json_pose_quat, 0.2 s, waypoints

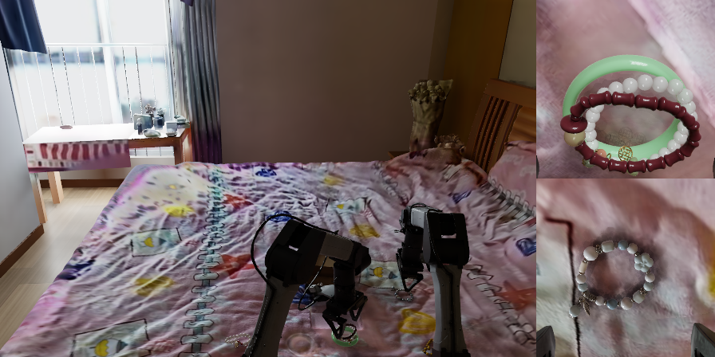R 433 -287 92, 6 3 -100, -98 19 -6, 74. L 252 -49 77, -7 -8 -99, 72 -69 1, 89. Camera -704 233 897, 93 -6 -36, -6 -100 0
{"right": {"position": [0.433, -0.287, 0.092], "rotation": [0.033, -0.638, 0.769, -0.011], "gripper": 0.074}, "left": {"position": [0.252, -0.049, 0.077], "rotation": [0.024, 0.918, 0.392, -0.049], "gripper": 0.089}}

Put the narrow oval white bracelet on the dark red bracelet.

{"right": {"position": [0.433, -0.286, 0.093], "rotation": [0.031, -0.640, 0.768, -0.009], "gripper": 0.073}, "left": {"position": [0.255, 0.001, 0.107], "rotation": [0.029, 0.945, 0.325, -0.038], "gripper": 0.090}}
